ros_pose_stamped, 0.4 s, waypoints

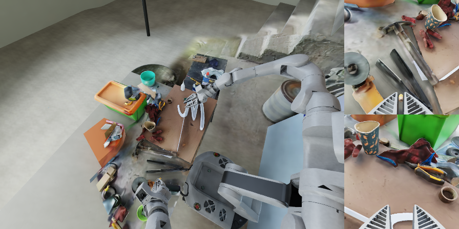R 541 -295 118, 60 42 -68, 63 -77 8, 32. L 439 275 231, 33 -41 -85, -28 -90 33, 6. Camera 338 315 1007, 25 -46 -85, -88 -47 0
right_pose: {position: {x: 0.5406, y: -0.2950, z: 0.1183}, orientation: {x: -0.858, y: -0.324, z: -0.387, w: 0.098}}
right_gripper: {position: 0.0316}
left_pose: {position: {x: 0.4389, y: 0.2752, z: 0.2314}, orientation: {x: 0.956, y: -0.108, z: 0.194, w: 0.192}}
left_gripper: {position: 0.0059}

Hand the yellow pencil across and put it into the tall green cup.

right_pose: {position: {x: 0.5405, y: -0.4510, z: 0.0737}, orientation: {x: -0.921, y: -0.267, z: -0.267, w: 0.098}}
right_gripper: {position: 0.0331}
left_pose: {position: {x: 0.4287, y: 0.3865, z: 0.2117}, orientation: {x: 0.984, y: 0.014, z: 0.176, w: 0.036}}
left_gripper: {position: 0.0002}
